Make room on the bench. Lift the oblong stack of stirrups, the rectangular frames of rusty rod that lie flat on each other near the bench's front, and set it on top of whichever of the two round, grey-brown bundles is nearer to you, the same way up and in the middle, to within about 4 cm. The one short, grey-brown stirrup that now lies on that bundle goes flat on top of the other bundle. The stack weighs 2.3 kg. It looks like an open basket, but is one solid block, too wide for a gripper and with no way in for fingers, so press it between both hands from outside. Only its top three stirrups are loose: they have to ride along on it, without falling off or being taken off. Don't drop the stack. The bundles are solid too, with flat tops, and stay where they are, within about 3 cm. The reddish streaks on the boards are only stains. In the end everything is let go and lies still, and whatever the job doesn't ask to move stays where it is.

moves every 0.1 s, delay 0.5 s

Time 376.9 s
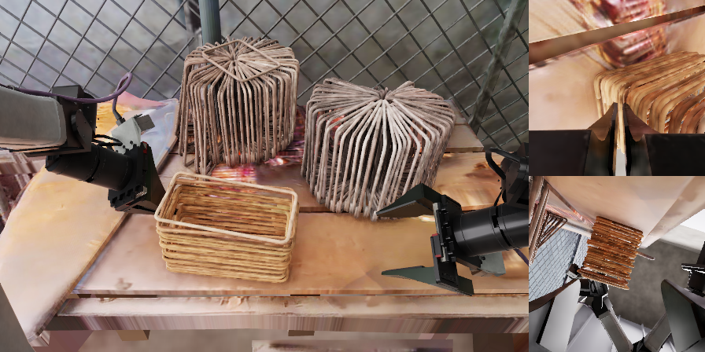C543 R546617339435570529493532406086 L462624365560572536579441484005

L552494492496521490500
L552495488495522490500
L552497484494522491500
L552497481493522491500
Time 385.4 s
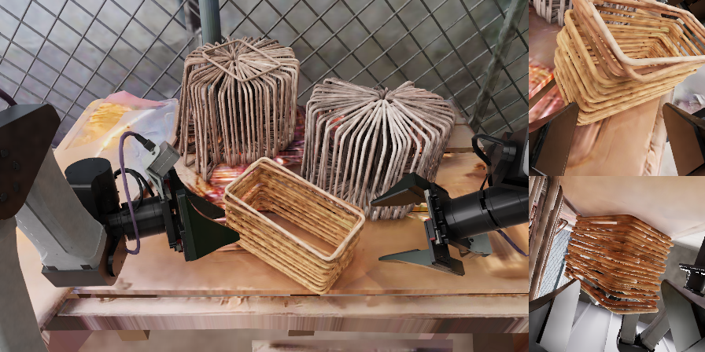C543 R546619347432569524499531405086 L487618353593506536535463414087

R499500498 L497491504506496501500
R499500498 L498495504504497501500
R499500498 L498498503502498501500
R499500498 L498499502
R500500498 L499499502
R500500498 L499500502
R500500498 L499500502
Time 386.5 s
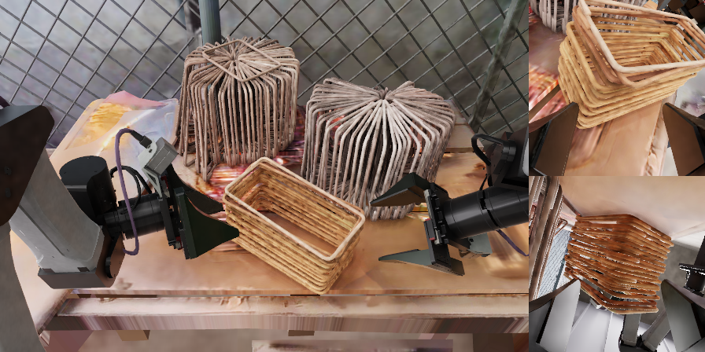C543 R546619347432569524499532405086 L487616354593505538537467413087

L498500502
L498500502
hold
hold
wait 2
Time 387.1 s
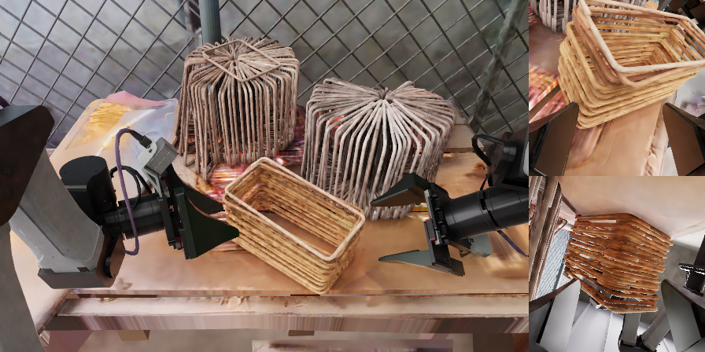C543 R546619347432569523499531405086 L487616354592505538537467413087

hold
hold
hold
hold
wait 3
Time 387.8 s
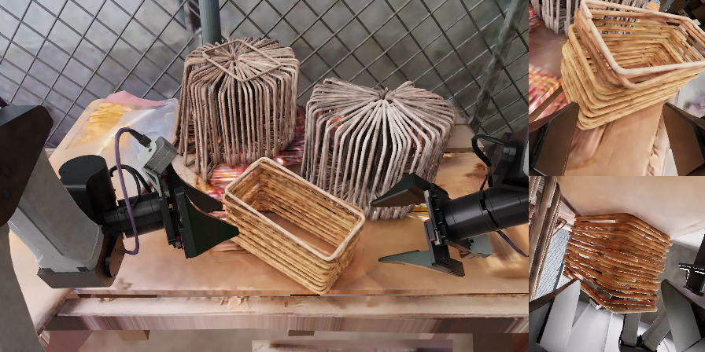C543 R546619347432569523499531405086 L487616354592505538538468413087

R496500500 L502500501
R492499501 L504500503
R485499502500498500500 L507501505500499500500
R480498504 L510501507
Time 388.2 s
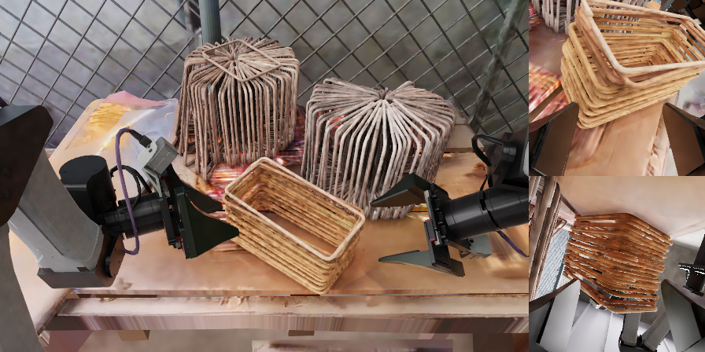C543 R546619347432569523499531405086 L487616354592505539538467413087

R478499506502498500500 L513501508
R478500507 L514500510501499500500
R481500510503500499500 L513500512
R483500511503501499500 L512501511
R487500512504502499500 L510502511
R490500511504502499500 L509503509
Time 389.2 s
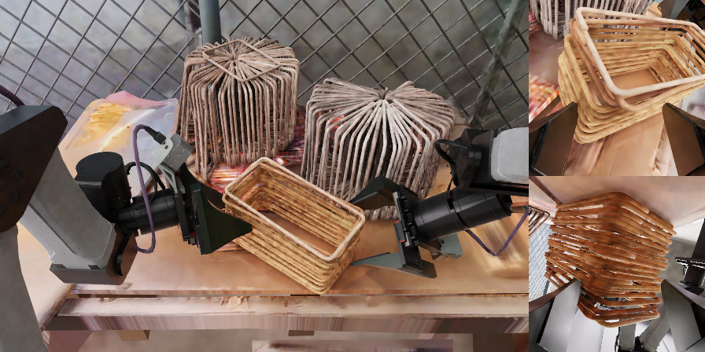C543 R533619345430569518503528404086 L492615356592506540540470413087

R497502503 L504504503
R497502503 L505504502498502498500
R494500502503497501500 L508505496496505498500
R491498502504496502500 L512506491494508497500
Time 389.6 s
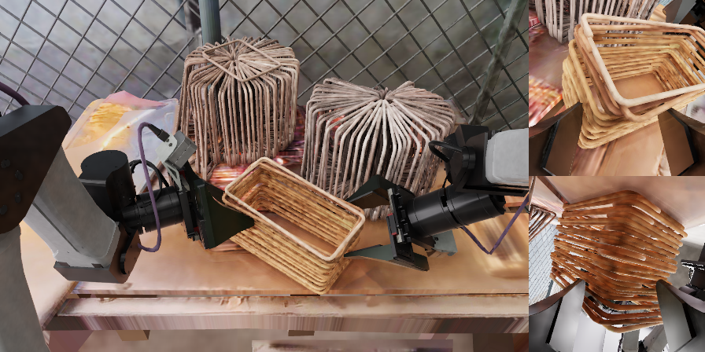C543 R533618347431569521501530405075 L493615358591506542542470414076

R486495502506494504500 L516506484492511497500
R482491501507493506500 L521507478490514496500
R480489500507492508500 L524507473488516496500
R477486500508490509500 L527508468486518495500
R477486499508490509500 L527508468487518496500
R477486499508491509500 L526508468487518496500
R477487499508491509500 L526508468487518496500
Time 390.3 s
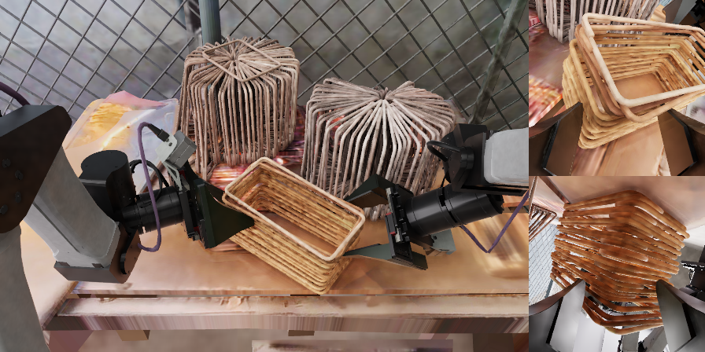C543 R532618347431569521502531405075 L493615358590506542542470414075

R477487499508491509500 L526508468487518496500
R477487499508491509500 L526508468487518496500
R477486499508491509500 L526508468487518496500
R477487499508491509500 L526508468487518496500
R477487499508491509500 L526508468487518496500
R473482498509489511494 L530506463485521495494
R470476497510488513494 L533505458483524495494
R466474495510487515493 L533502465486522495493
R462471494510486517490 L533499473489521495490
R461469495512486519490 L533500473488523494504
R461466496513487521504 L534500472488525494500
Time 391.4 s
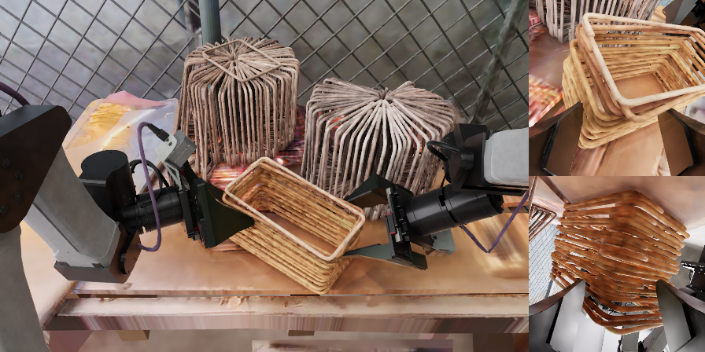C543 R532618347431569521502531405075 L493615358590506542542469415075

R461465496514488522500 L534500474488527493500
R460463497515488522500 L534500474488527493500
R460461498516487523490 L534500473488528493500
R459459498518487523504 L534500471488528493500
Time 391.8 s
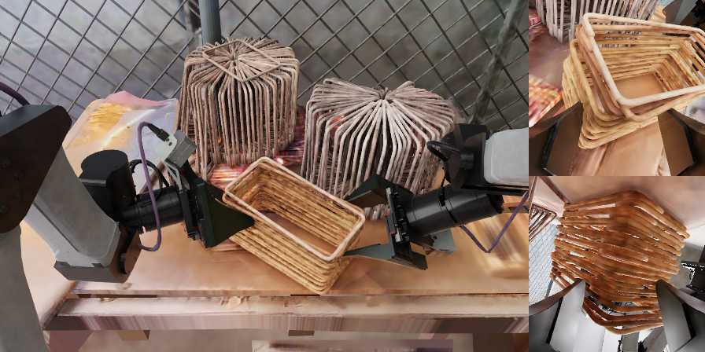C543 R532618347431569521501530405075 L493615358591506542542469414075

R459457499519486524500 L534500470488529493500
R459454500521486524500 L535500469487530494500
R459452501523485523500 L535502461485532495500
R460450502524484523500 L535503454484534495500
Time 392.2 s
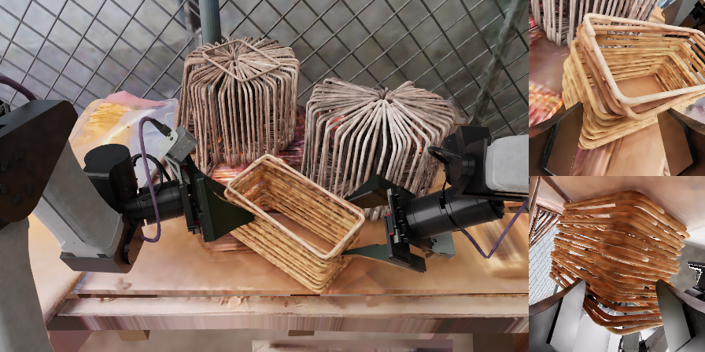C543 R532618347431568525496531405074 L493615361593504537536469412075

R460448503525482522500 L535504450483534496500
R460446504526481522500 L535504446483535497500
R460446504527481521500 L535504445483534498500
R460445504527480521500 L535504445484533498500
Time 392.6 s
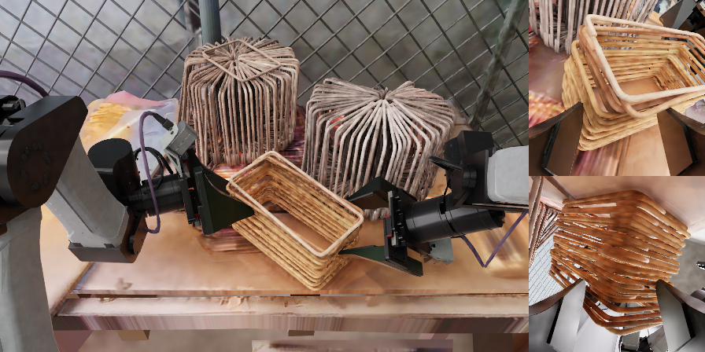C543 R532618347431566530489531406074 L494615364595501531530468410075

R461445504526480520500 L535504444484533498500
R461445504526480520500 L535504444484532498500
R461445504526480520500 L535504444484532498500
R461445504526480520500 L535504444484532498500
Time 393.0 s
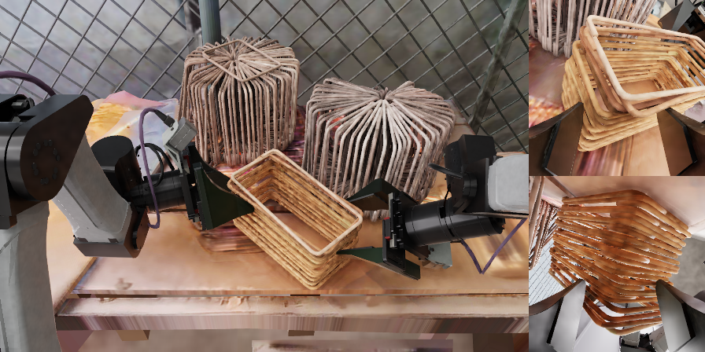C543 R531618347430564532487531406074 L494615365596500529527467410074

R461445504527480520500 L535504444484532498500
R461445504526480520500 L535504444484532498500
R461445504526480520500 L535504444484532499500
R461445504526480520500 L535504444484532499500
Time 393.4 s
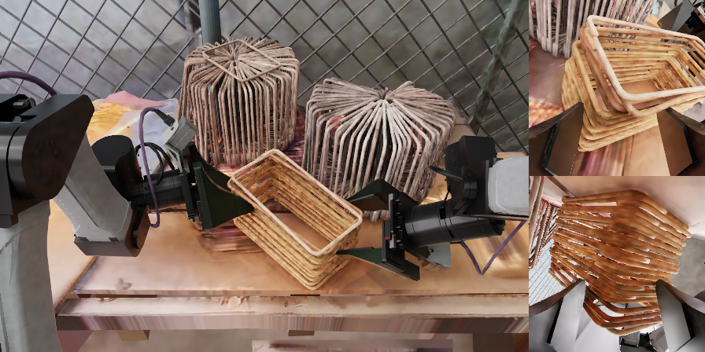C543 R531618347430564532486532406074 L494615365596500528527467410074

R461445504526479520500 L535504444484532499500
R459440504529478522490 L536501444486533499490
R458434504530477523490 L537499443487534499490
R456427503533475525490 L538495444490534499490
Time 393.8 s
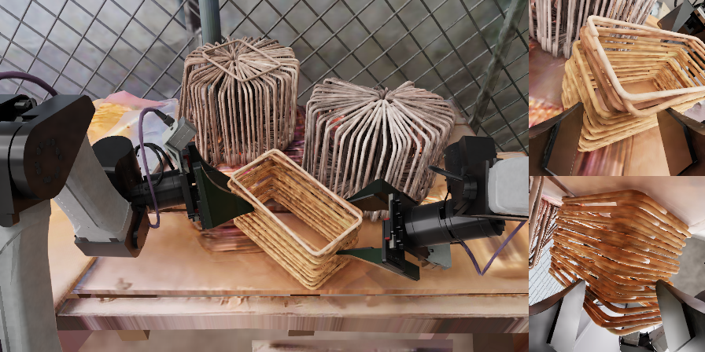C543 R531618347430564532486532406074 L494615365596499528527466410074

R455421503535474527490 L538491444492535499490
R454414502537472529490 L539486445495535499490
R453407502539471531490 L540481446497535499490
R453401502540470532490 L540476447499535498490
R453394502541469532490 L540470447501535498490
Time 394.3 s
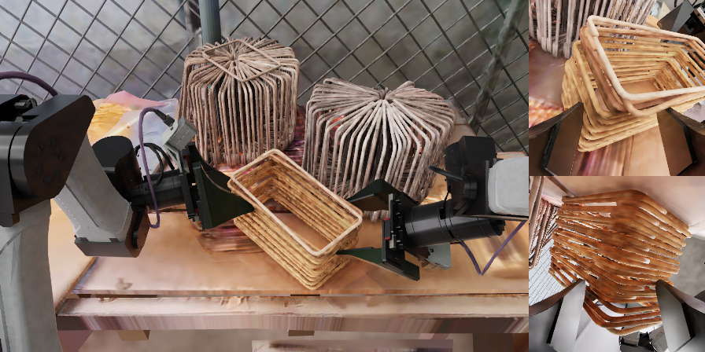C543 R531618347430564532486531406074 L494615365596499528526466410074

R453389501541469533490 L540464447501534498490
R454384501542469533490 L540459447502534498504
R455378501542468533490 L540454446503533498500
R455372500543468533490 L540448446503533498490
R456373500543468534490 L539447447504532498490
R456376497542469534490 L539450446504532498504
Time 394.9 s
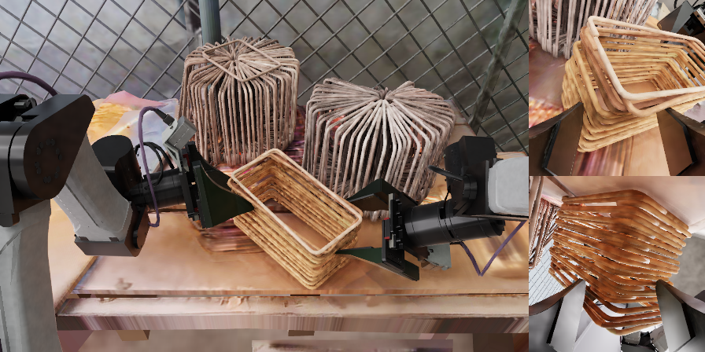C543 R531618347430564532485531406074 L494615365596499528526466410074

R457382496541469534490 L539456447503532498500
R458386496539470533490 L539460448503531499490
R459390496539470532490 L539462449503531499490
R459390497540471532490 L538462450504530499504
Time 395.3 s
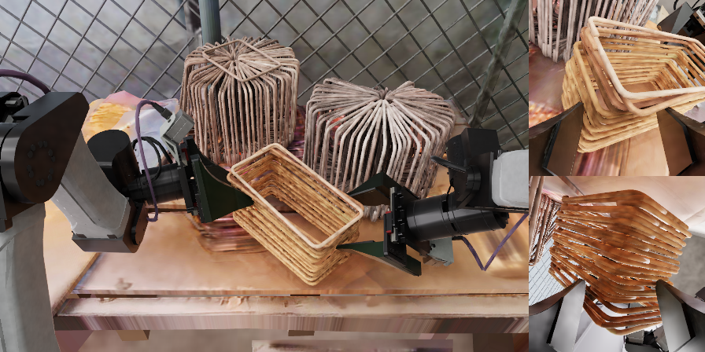C543 R531613348430564532486531406074 L494610365596498529527466410074

R459392497541471532490 L538463450505530499500
R459393497541471532490 L538465450505530499490
R459394497540471532490 L538466450505530499490
R459395497540471532490 L539467450504531499504
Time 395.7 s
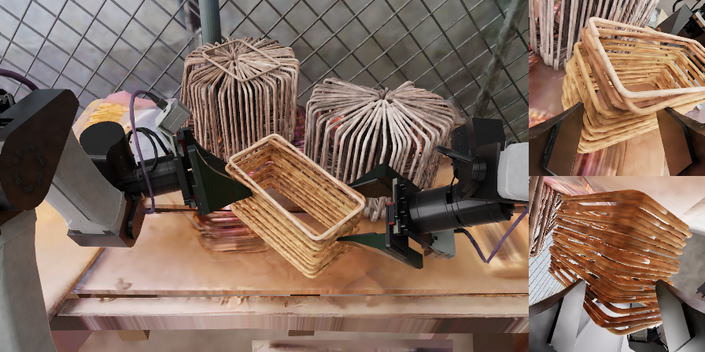C543 R531610347429563531485530406074 L494607365596497529527465410074

R459395497540470532490 L538467450504530499500
R459395497540470532490 L538467450504530499490
R459395497540471532490 L538467450505530499490
R459395498540471532490 L538467450505530499504
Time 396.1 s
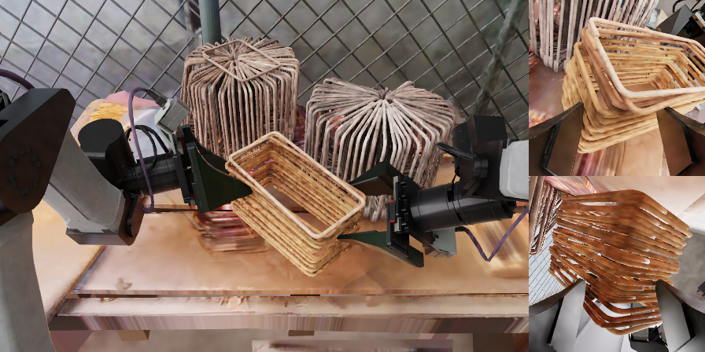C543 R531610347429563532485531406074 L494606365596497529527466410074

R459395498540471532490 L538467450505530499500
R461393501542471531490 L539469446503532500490
R462391504544472530490 L539470442501535500490
R462387504544472530490 L540467441501535500490
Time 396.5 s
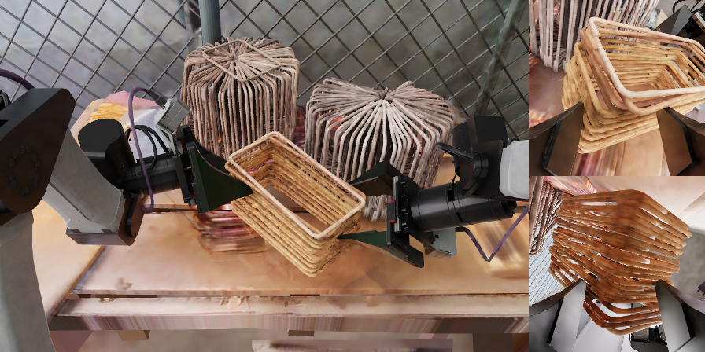C543 R531609347429563532485531406074 L494606365596497529527466410074

R462385503545472531490 L540465440501536500490
R462380503545471531490 L541460440501536500490
R463376502545471532490 L541456439501536499490
R463372501545471532490 L541451440501536499490
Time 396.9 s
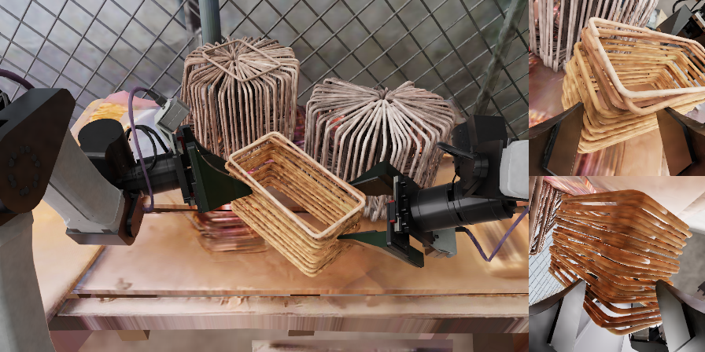C543 R531609347429563531485530406074 L494606365596497529527465410074

R464370499545472532490 L542448440503536499490
R465368498546472532490 L542445439504536499490
R465368497545472533490 L542443439504536499490
R466370495544473533490 L543443439504535500490
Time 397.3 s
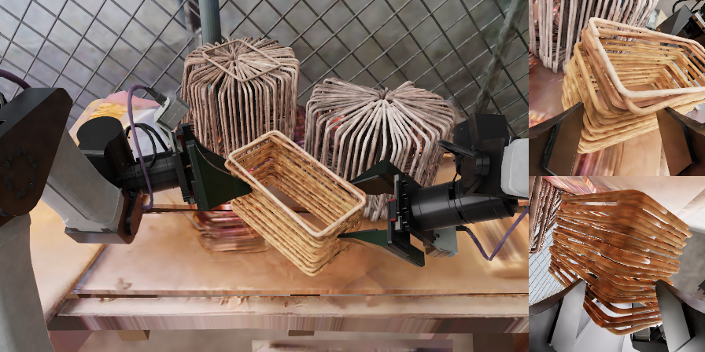C543 R531607347428562531485529406074 L494603365595497530527464410074

R466371494544473532490 L543443438505535500504
R467372492543473531490 L543443437505535500500
R467373491543473531490 L544443438505534500490
R468375490542474530490 L544443437505534501490
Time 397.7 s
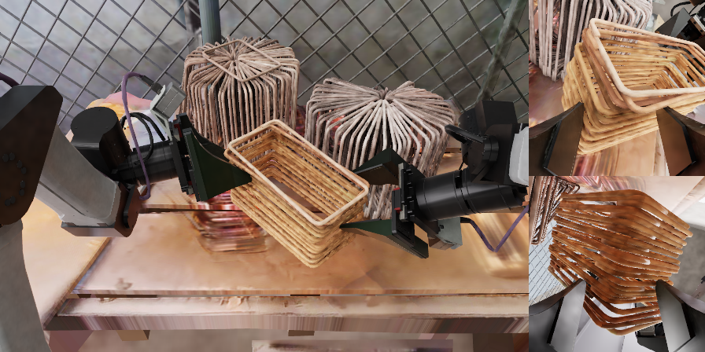C543 R531600347427560532484531406074 L494597365595494529525465410074

R469376488542474530490 L545442436506534501504
R469376487541474530490 L546440435506534500500
R470377486541474529490 L547440435507534500500
R471379484540475529490 L548440434507534500500
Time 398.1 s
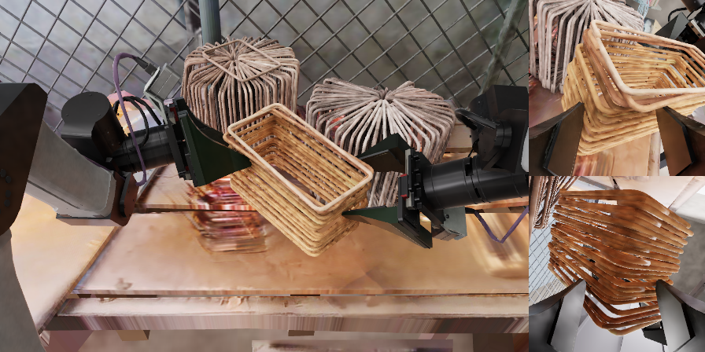C543 R531594347425558533483531407074 L494590365595492529524465410073

R471380483541475528490 L548439432509533500500
R472380482541475528490 L549436431510533500500
R472380482541475528490 L549434429510533500500
R473382482540476527490 L551433429511533499500
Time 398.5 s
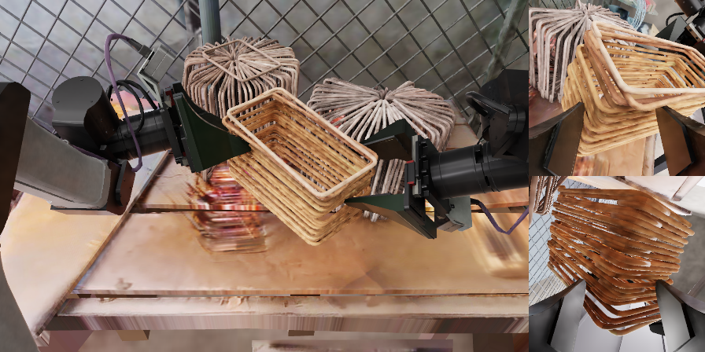C543 R531588346423555534482532407074 L494583365595490528523465409073

R474384481539476527490 L552433427511533499500
R475386480538476526504 L553433425511533499500
R475387480538476526500 L553431424512533498500
R476388480539477526490 L553429422514533498500
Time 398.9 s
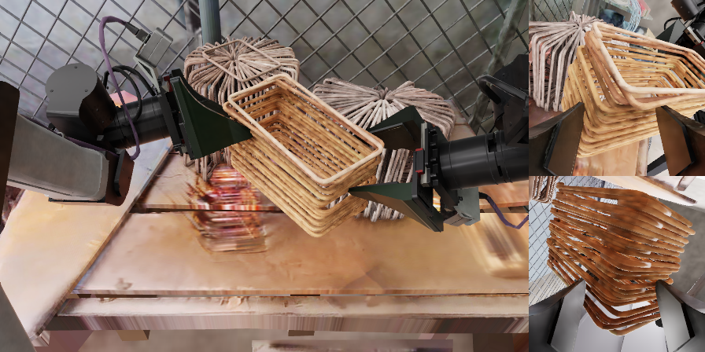C543 R531581344422553535480532407073 L495577364596487527521465409073

R476389479539477525490 L553427420515533498500
R477391479539478525504 L553426419516532498500
R478391479539478524500 L553424418516532497500
R479393481539478524490 L555426418516533497500
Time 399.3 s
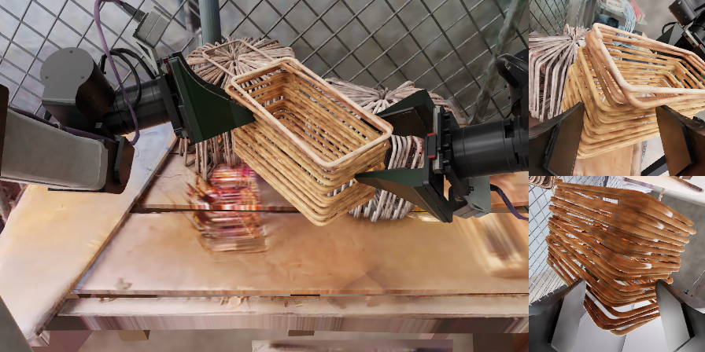C543 R532574343422551536478531408073 L497570364596485525518464409073

R481395482537479524490 L556428418516534497500
R482398485537479523504 L558430419516534497500
R484402487536480523500 L561432419516534497500
R486406491535481522490 L564437421515535497500
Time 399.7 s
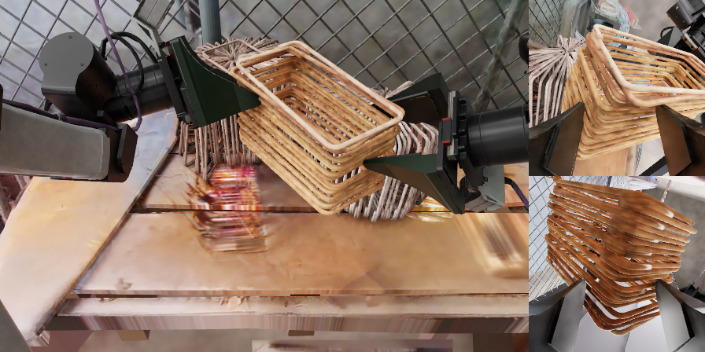C543 R534568341422549539475532409073 L499564363596482523515464408073

R487411495533482522490 L566442423514535498500
R488416500531482521504 L568448425513536498500
R488421504530482520500 L570453426513536498500
R488424507530482520500 L571454424513536498500
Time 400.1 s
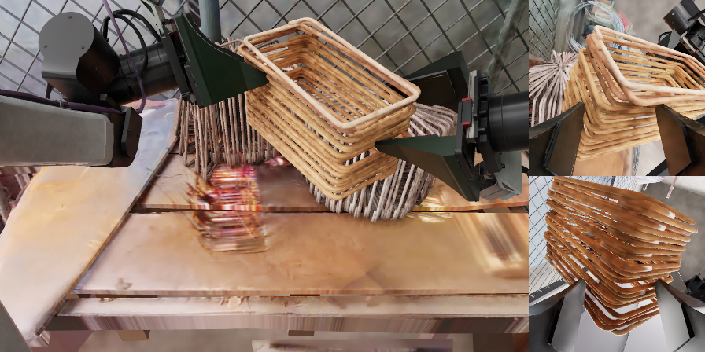C543 R536560340422546542472535410073 L502556364596478520511466407073

R487425508531482519490 L572453421515536498500
R486425508532482518490 L572450419516537498500
R485424510533482518504 L573448417517537497500
R484426511532482517500 L574449415518537497500
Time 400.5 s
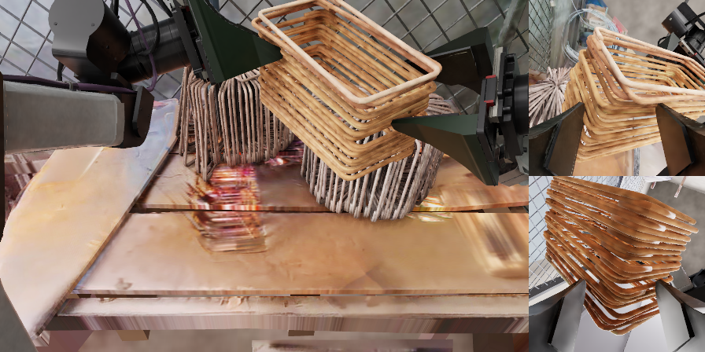C543 R540555342423545545469535412073 L507550367596476516508466406073

R483429512532482516500 L574450412518537497500
R482430514532482516500 L575450411518536497500
R482432515532482515490 L576450408518537496500
R481432516533481514490 L577449407519537496500
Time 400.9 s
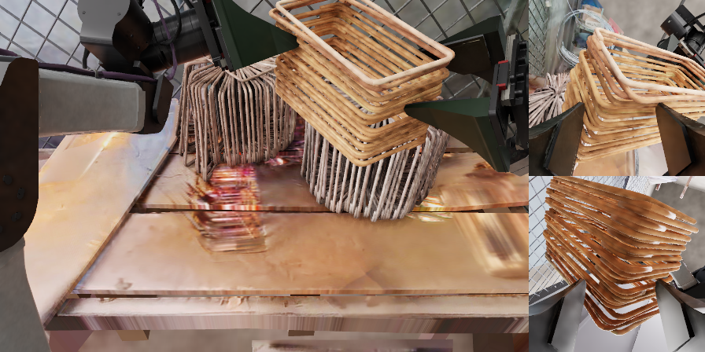C543 R544554347424545547466534412073 L512550372596475514504465406073

R480432518533481514504 L579448406519537495500
R479434518534481514500 L580447403520537496500
R477434518534481514500 L581447400520537496500
R476434519535480513500 L582446398521537495500
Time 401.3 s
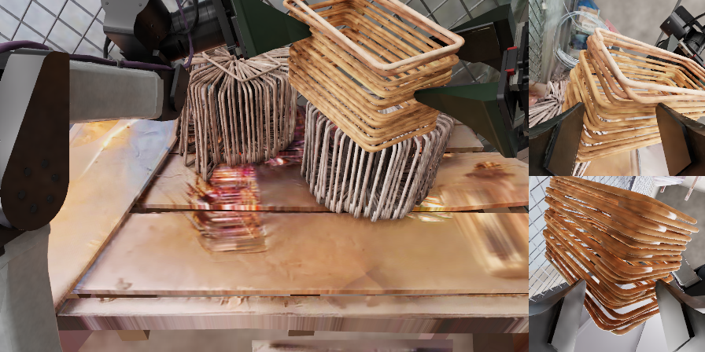C543 R548553351425546549464534413073 L516550377596474512502465407073

R475434521536480513500 L583445397521537495500
R474434522536480512500 L584445396522537494500
R472435521536479512500 L586445393521537494500
R471435522536479512500 L587445391521537494500
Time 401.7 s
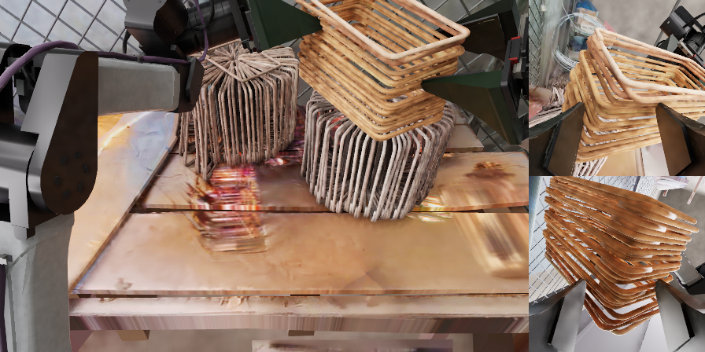C543 R552554356427547549463534413073 L520550383596473510500464407073

R470436522536479513500 L588445389522537494500
R469437521537478513500 L590446387522537494500
R467438522537478513500 L591446386522537493500
R466438522537477513500 L592446384523537492500
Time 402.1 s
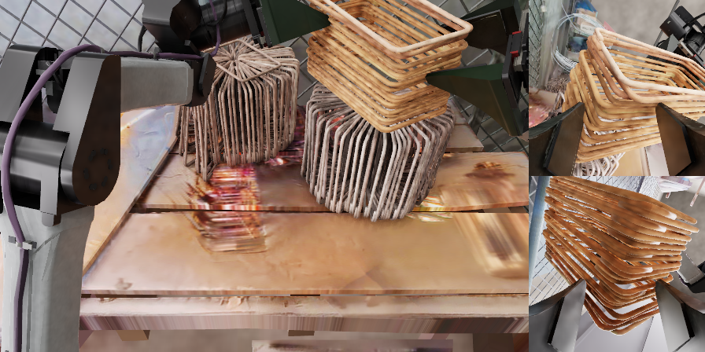C543 R555555363427547550463534414073 L524552390595472510499464407073

R465438521538477514500 L593446382523537492500
R463437518538477514490 L592444380524536492500
R462436515537477515504 L591443378524536492500
R461434513537477515500 L588440377524535491500
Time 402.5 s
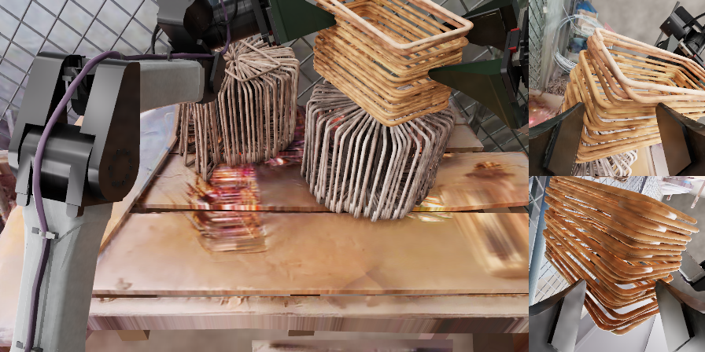C543 R557557368428548550462534414073 L526554395595471510499464407073

R461432512538477515500 L586438379525534491500
R460431509538477515500 L584436377525534491500
R459429508538477515490 L583433377526534491500
R459427507538477515504 L582431375526534491500
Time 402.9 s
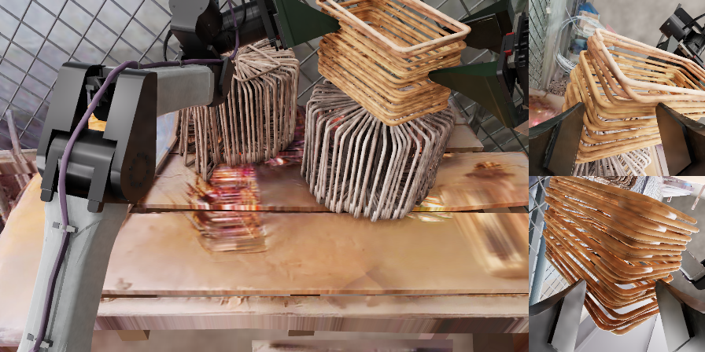C543 R560560372428548550462533413073 L528558399595471510499463407073

R458426506538477515500 L582431375526534491500
R458426505538478515500 L582431374526534491500
R458427504538478515500 L582431374526534491500
R458427504538478515490 L582431374526534491500
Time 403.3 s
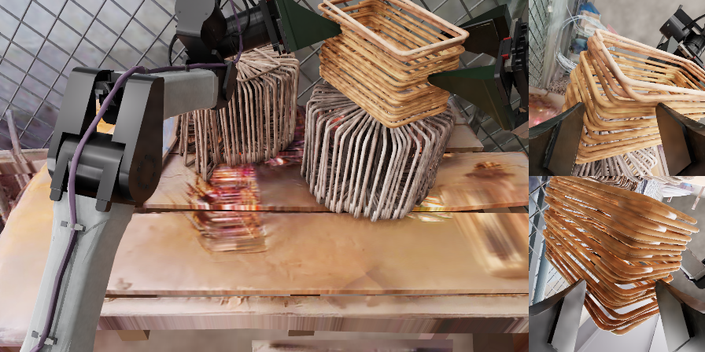C543 R560562374428548549462532413073 L529560401595470511499462407073

R458427504538478515504 L582432374526534491500
R458427504537478515500 L582432373526534491500
R458427504537478515500 L582432373526534491500
R458427507538477515490 L584432375526534491490
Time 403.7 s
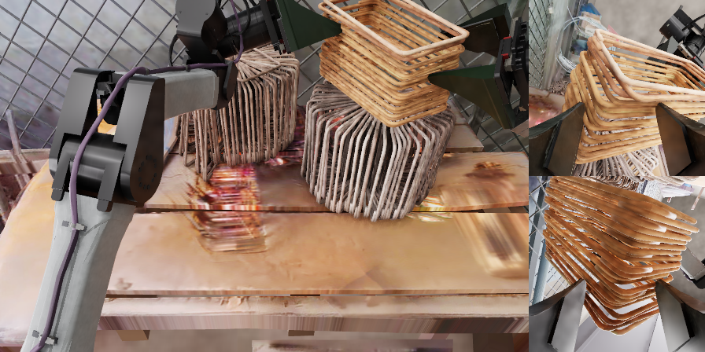C543 R561562374427548549463533413073 L529559401595470511499463407073

R459428510538477516490 L587432376526534491490
R458429511538476516490 L589435374527535491490
R457431510538475517490 L591438371527536491490
R456433509538475518490 L592440369527536491490
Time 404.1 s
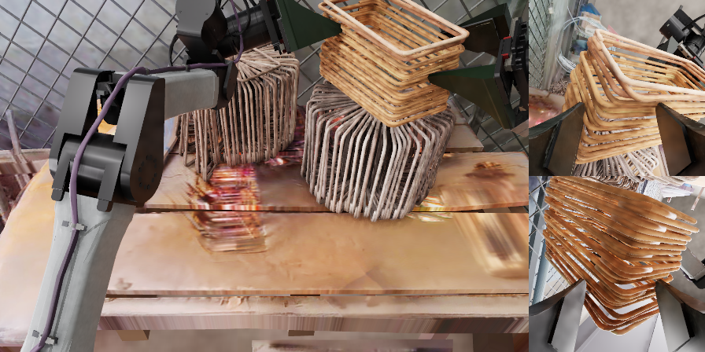C543 R561562374427548549463533413073 L529559401595470511499463407073

R454433507537475519490 L592441366528537491490
R453433506537475520490 L592440365528537491490
R453434506537474520490 L592441365529537490490
R453436505537474521490 L592444364528537491490
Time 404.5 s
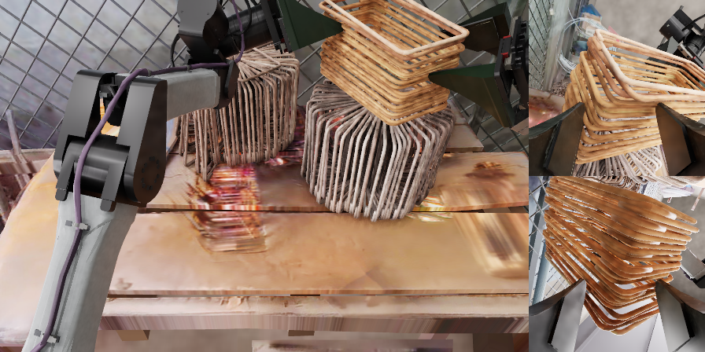C543 R561563376427548549463534413073 L530560403594469512500464407073

R453437505537474522490 L592446365528537491490
R452438504536475522490 L592447364528537491490
R451439503536475522490 L592449364527537491490
R451442504535475522490 L592454365526537492490
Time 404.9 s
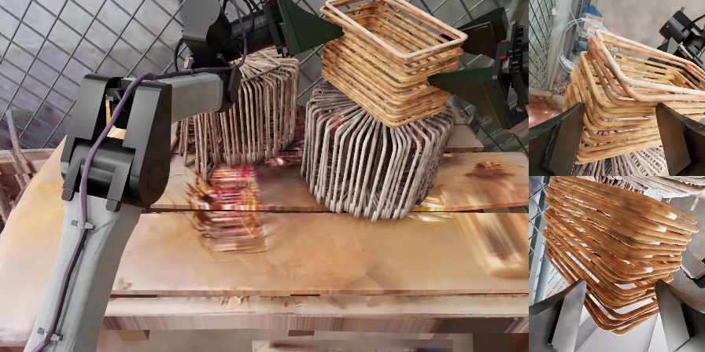C543 R562565377427548549463533413073 L531562404594469512500463407073

R451444504534475521490 L593459365525537493490
R452446505533476521490 L593463366523538493490
R452448506532477520490 L594466366522538494490
R453450506531478519490 L594468369521539496490
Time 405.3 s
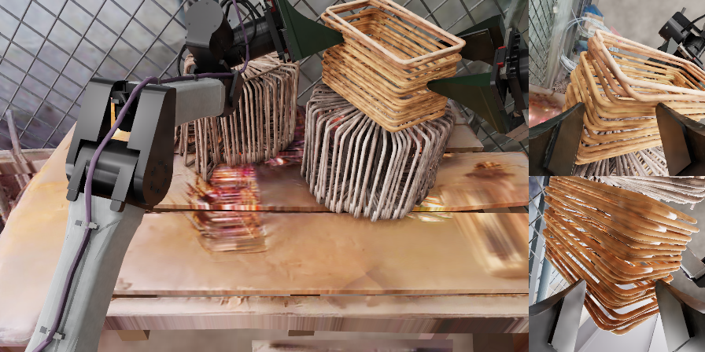C543 R563568378426548548463532413073 L531565405594469513500462407073

R453452507529479517490 L593473372519539498504
R455457509527480515490 L591479377517539500500
R457462510525481514490 L590485381515538501500
R460469512522483512504 L586492389513536502500
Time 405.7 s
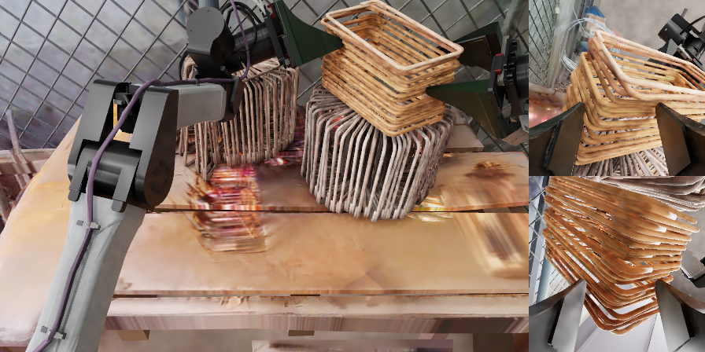C543 R563570379426547548464532412073 L531567405594468514501463407073

R463475513520485511500 L582499398510535503500
R467481513517487509500 L575505408508532504500
R471487514514488508500 L569511418506530505500
R476492514510490506506 L561517431504527506508
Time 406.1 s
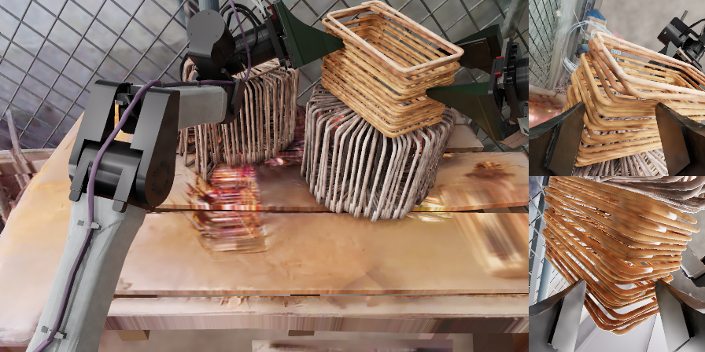C543 R563570379425546548463532413073 L531567405593467514501463407072

R480498514507492505500 L552524443502523506500
R486504513504494504508 L542528456500519506500
R491509512501496503500 L532533469499515506500
R491509512501496503500 L533532468499515506500
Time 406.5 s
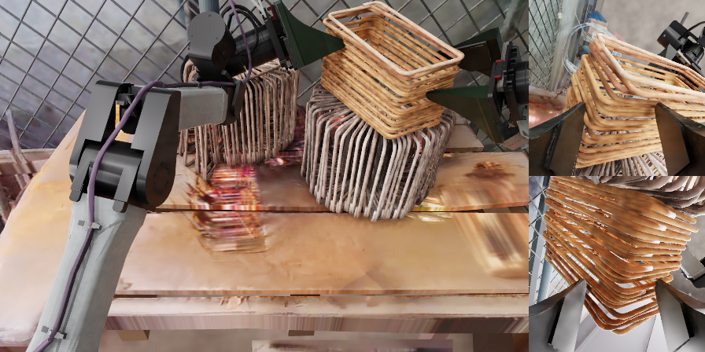C543 R564572379425546548463532413073 L531567406593466515502463407071

R490509512501496503500 L534532467499516506500
R490509512501496503500 L535532467499516506500
R490509512501496503500 L535532467499516506500
R490509512501496503500 L534532467499516506500
